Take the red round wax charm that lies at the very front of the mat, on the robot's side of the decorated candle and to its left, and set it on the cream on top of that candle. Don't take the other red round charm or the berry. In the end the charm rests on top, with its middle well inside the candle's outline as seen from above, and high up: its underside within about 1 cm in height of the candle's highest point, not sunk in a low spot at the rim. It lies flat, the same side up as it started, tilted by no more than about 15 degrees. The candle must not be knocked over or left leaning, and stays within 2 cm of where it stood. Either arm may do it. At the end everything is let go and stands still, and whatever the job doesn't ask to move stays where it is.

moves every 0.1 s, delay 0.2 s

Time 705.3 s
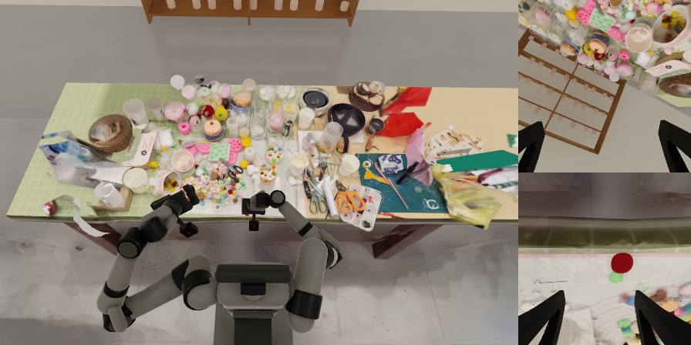C560 R495826384496598518400496497057e566775322 L438720356502563578413539471089e396749269

R491501503499502498500e497487514
R492502502498501498500e499482516
R493498505
R495499508499503499500
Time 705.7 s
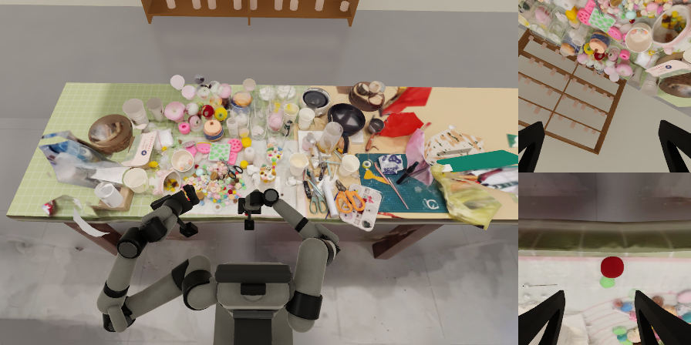C560 R492827385499599516400499499057e565772326 L438720356502563578413539471089e396749269

R492500503499502499500e495488511
R494498503e498488510
R497496504
R499498504
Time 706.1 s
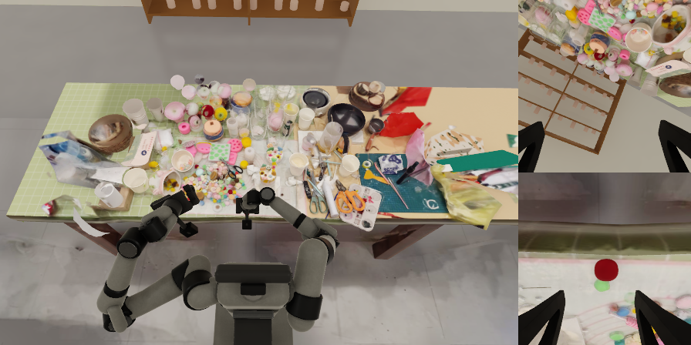C560 R490828385501599514400501500057e564768330 L438720356502563578413539471089e396749269

R499499503
R499499503
R499499503
R499499502
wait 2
